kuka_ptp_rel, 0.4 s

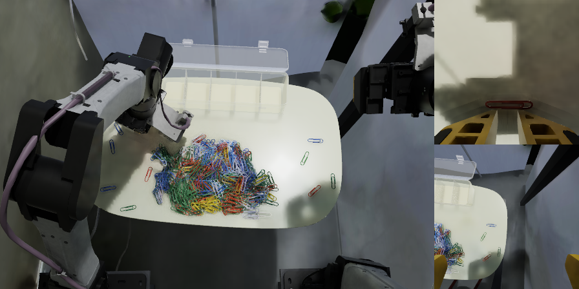R joints -12 76 99 -84 -5 -12, 275 -269 326, 49 0 -87, 3 -100 2, 94. L joints -17 115 73 -46 -10 99, 357 156 9, 8 17 -98, -90 43 0, 14. Camera 9 -5 878, 31 0 -95, -1 -100 0

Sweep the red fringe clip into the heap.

L: PTP_REL {A1 -4.24, A2 1.63, A3 0.96, A4 -1.18, A5 0.25, A6 -8.47}
L: GRIP(13.8)
